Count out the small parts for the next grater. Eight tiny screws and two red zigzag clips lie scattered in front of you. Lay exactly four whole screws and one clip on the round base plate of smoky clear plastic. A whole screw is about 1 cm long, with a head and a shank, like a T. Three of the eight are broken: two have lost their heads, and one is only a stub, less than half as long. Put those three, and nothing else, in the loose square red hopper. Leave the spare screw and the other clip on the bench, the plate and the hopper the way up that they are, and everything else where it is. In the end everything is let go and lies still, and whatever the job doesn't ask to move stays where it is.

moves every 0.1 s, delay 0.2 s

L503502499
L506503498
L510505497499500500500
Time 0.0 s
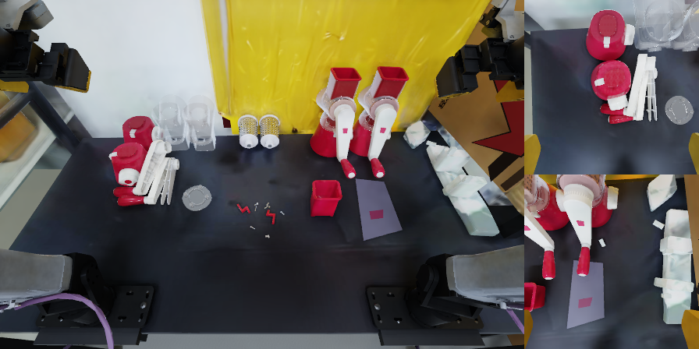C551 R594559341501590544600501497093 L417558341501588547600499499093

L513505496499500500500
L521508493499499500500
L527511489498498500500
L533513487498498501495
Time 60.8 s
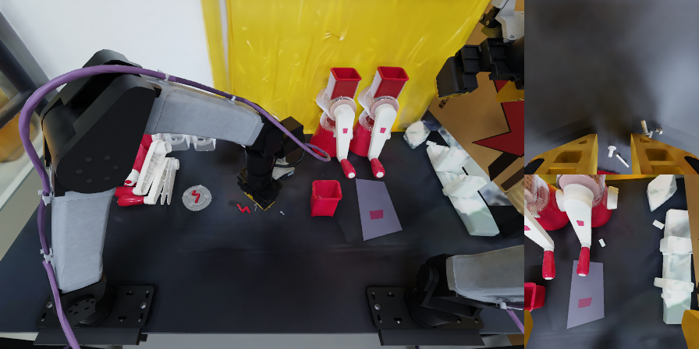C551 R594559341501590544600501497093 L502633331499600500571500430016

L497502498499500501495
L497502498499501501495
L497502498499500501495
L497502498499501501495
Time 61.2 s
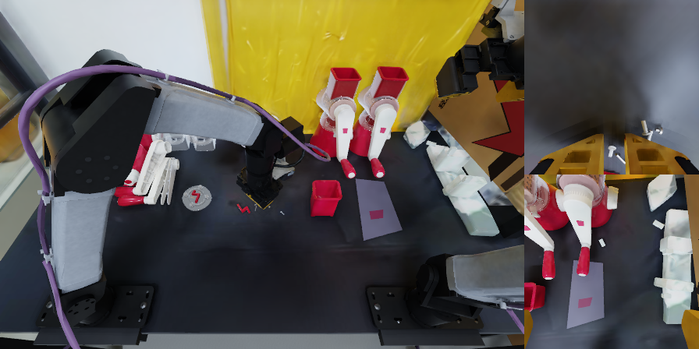C551 R594559341501590544600501497093 L502633331499600500571500430007

L497502498
L497502498
L497502498
L497502498499501501507
L497502498
L497502498
L498502498
L498502498
L498502498
L497502498
L498502498
L498502498
L497502498
L497502498
L497502498
L498502498
L498499498
L498497498
L499492499
L500487499
L499477501
L498467502499500501500
L486464505500499499500
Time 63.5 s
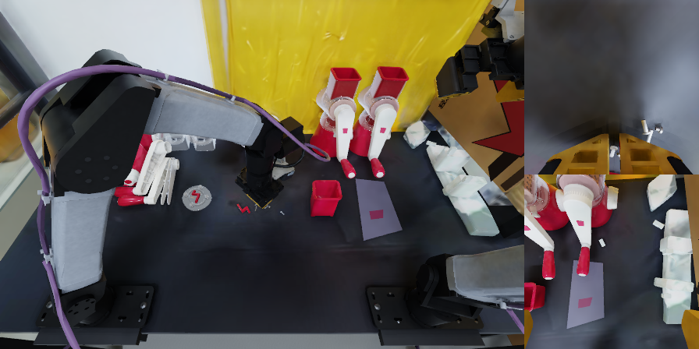C551 R594559341501590544600501497093 L502633331499600499571500430002

L473464506501498499500
L467466505
L462468505502498498500
L461472504502499497500
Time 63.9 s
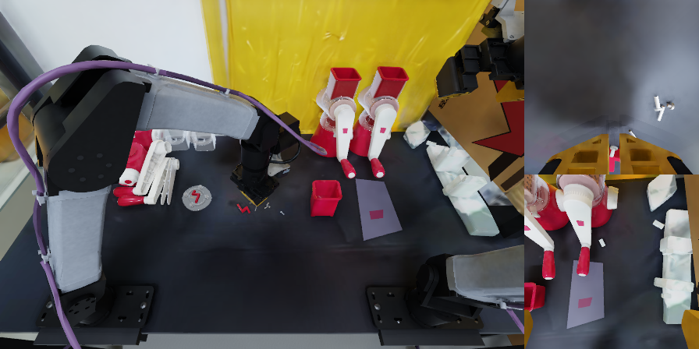C551 R594559341501590544600501497093 L497630331496600497572501431002

L459477504502499497500
L460479507503499496500
L465479508504500495500
L472480509505501495500
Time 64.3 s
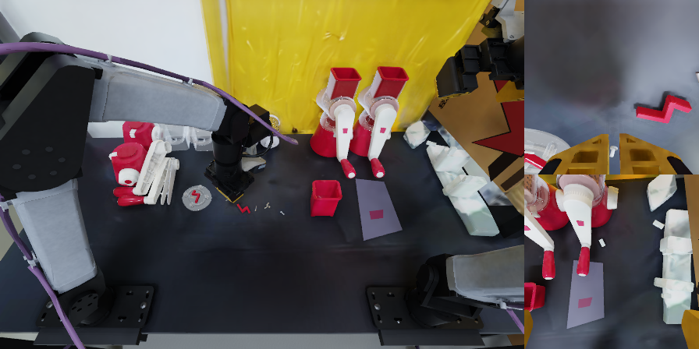C551 R594559341501590544600501497093 L483627331494600495575501434002

L485481510506502494500
L490484510507502494500
L492487510506501495500
L491488510506500495500
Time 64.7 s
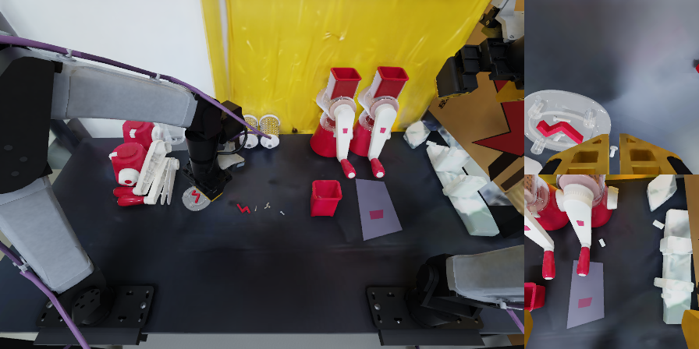C551 R594559341501590544600501497093 L472626331494600493576500435002

L494488512507500495500
L495487511507501495500
L500485511507501495500
L501486511507501495500
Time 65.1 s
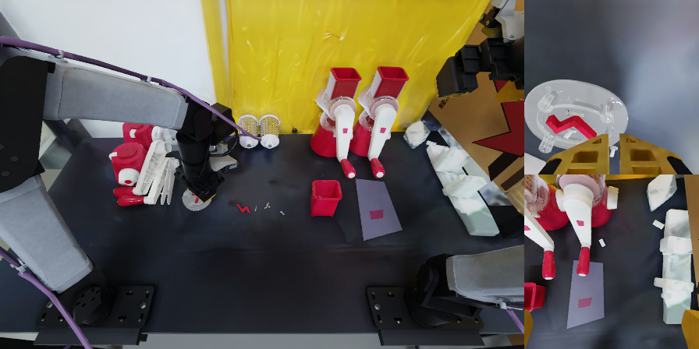C551 R594559341501590544600501497093 L467628331494600493577499436002

L501488511507500495500
L500490510507500495500
L500489511507500495500
L503486512507500495500
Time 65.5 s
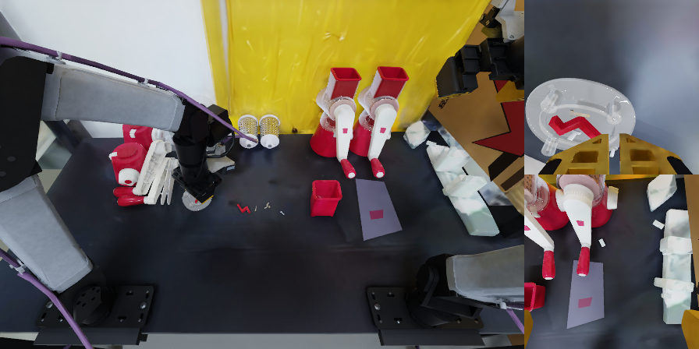C551 R594559341501590544600501497093 L466629331495600493576499435002

L505484512507500495500
L505484511506500496507
L504483510506500496500
L504484510506500496500
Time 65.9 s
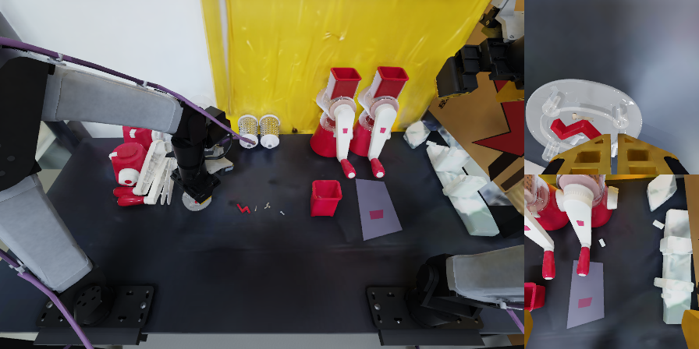C551 R594559341501590544600501497093 L465630331495600493576499436000

L504485510506500496500
L504489508504500497500
L504494506503500498500
L503497505
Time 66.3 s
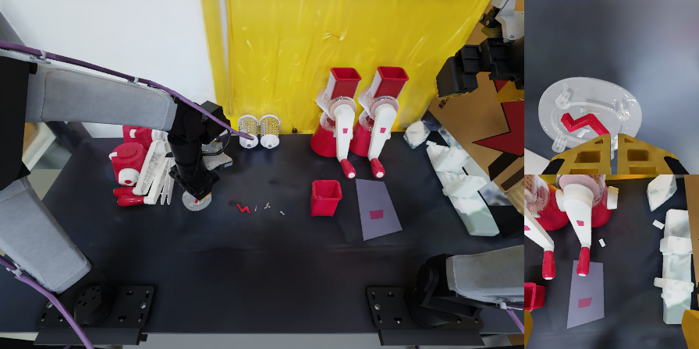C551 R594559341501590544600501497093 L465628332498600497577500436000

L503497504
L502498503
L502498502
hold
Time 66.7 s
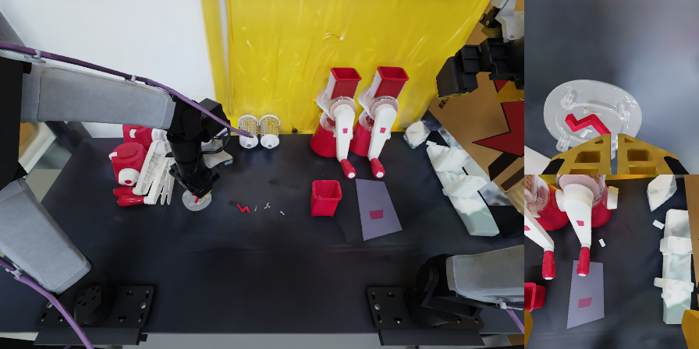C551 R594559341501590544600501497093 L466627333498600498576500436000

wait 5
L503500500
L506500499
L510500499
L513501498
L521502496
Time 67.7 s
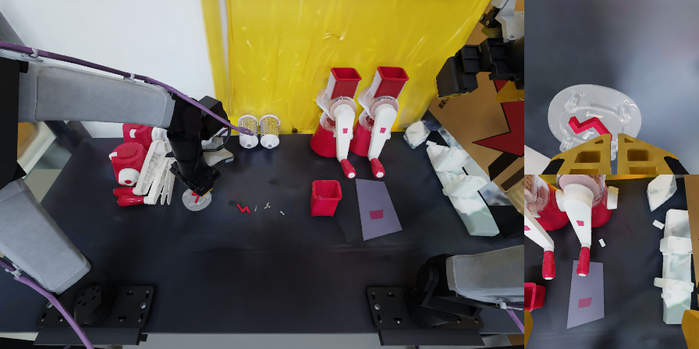C551 R594559341501590544600501497093 L467626334500600500576500435000

L527504494497497502500
L534506492496492503518
L537510489494488504518
L530513486493487505511
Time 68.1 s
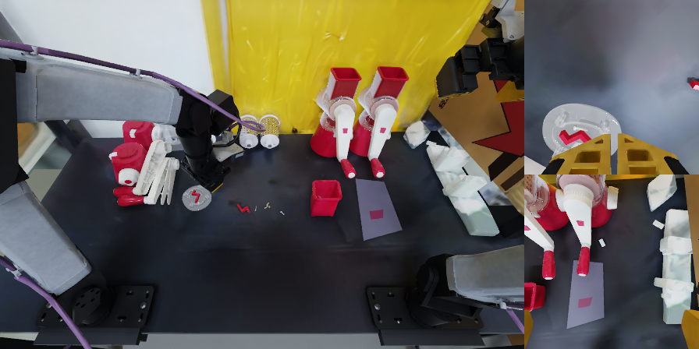C551 R594559341501590544600501497093 L475622336503600505575501434003

L528513485492485506500
L528513485492483506500
L531513485492483507500
L532514483492483507500
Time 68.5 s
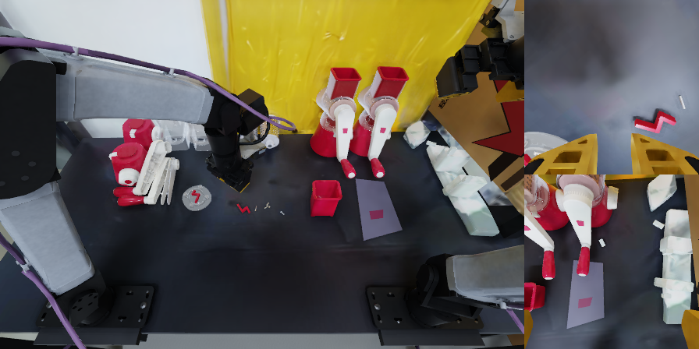C551 R594559341501590544600501497093 L487622336505600505579499439017

L528516483492484507500
L521517484492485508500
L511518485492488508500
L505523486493489508500
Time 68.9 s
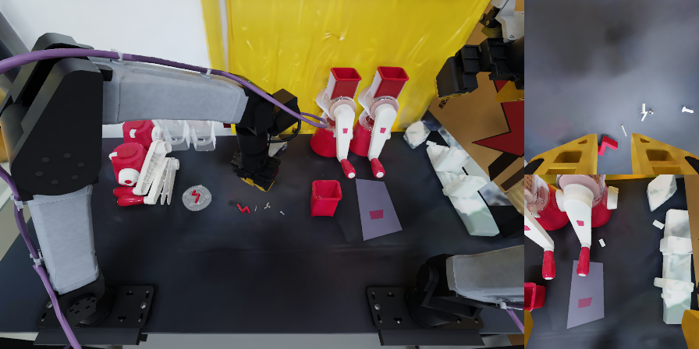C551 R594559341501590544600501497093 L503620335506600505587497450017

L501527486493490509500
L500529487493491509500
L500529488493493508500
L498526488494494508500
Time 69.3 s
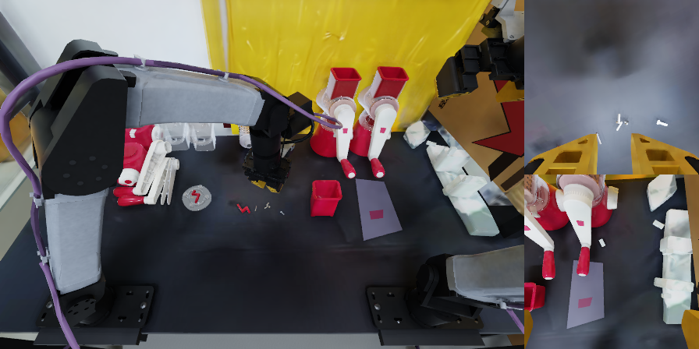C551 R594559341501590544600501497093 L509622335506600504591497458017

L496525489495495507500
L495526490495495506500
L494528490495495506500
L493529491495496506500
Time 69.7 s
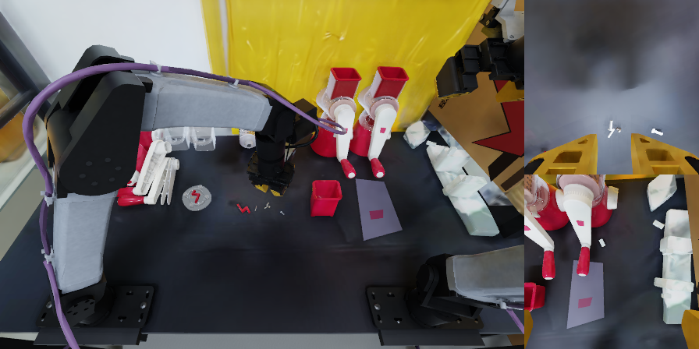C551 R594559341501590544600501497093 L510624334504600503592497462017

L492529490495496507500
L492529489495497507500
L491528489495498507500
L491528489495498507500
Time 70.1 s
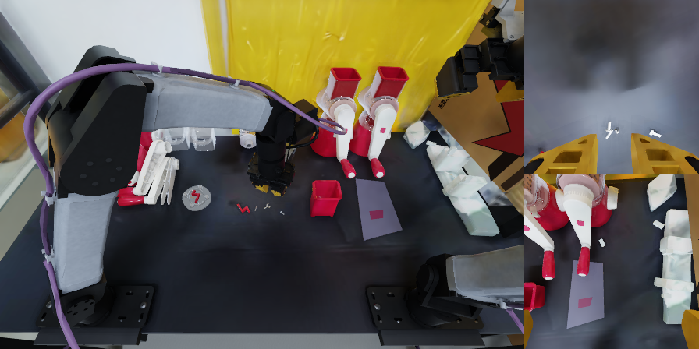C551 R594559341501590544600501497093 L510624334504600503593497464017

L491527489495498507500
L491527490495498507500
L492523491495499506500
L495513494497499504500
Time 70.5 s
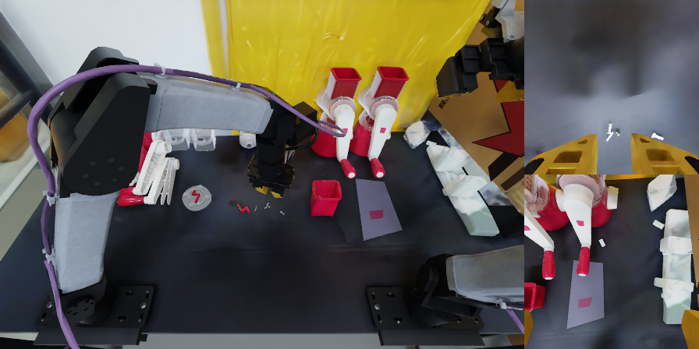C551 R594559341501590544600501497093 L509627333503600502594498465017

L499503498
hold
hold
hold
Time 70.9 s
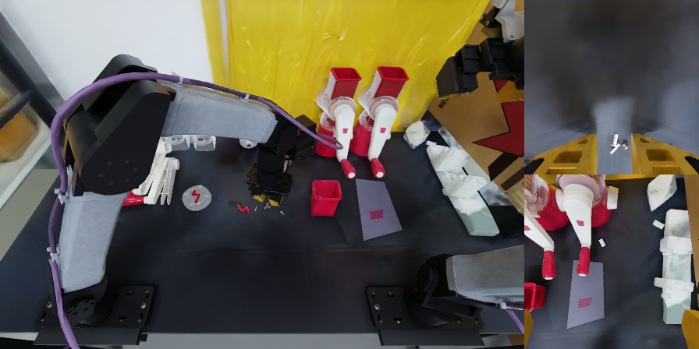C551 R594559341501590544600501497093 L508632331498600499594501466017

hold
L501500500
L501502500
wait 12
L499502500
L499503500
L499505500500501500500
L500505500
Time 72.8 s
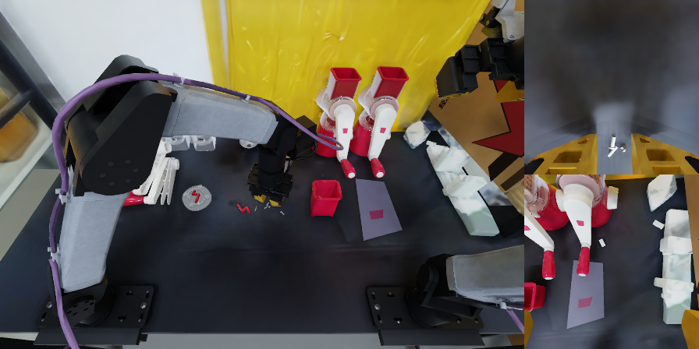C551 R594559341501590544600501497093 L508632331499600499594501466017

L500504500
L500502500
L500502500
L499502500
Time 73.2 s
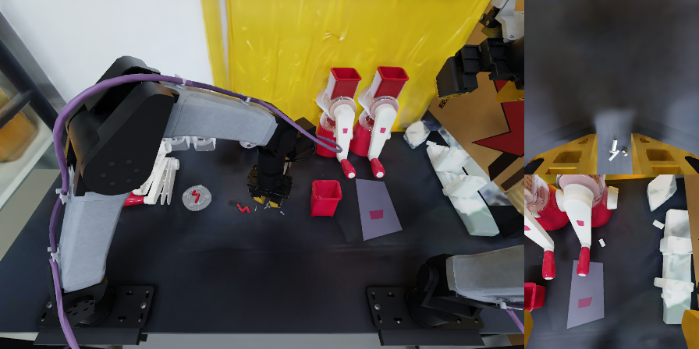C551 R594559341501590544600501497093 L508633331498600499594501466017

L499502500
L499502500
L499502500
L499503500
L499502500
L499502500
L499502500
L499502500
L499502500
L499502500500502500495
L499502500500502500495
L499502500500502500494
L498502500500501501495
L498503500500501501495
L498502500500501501495
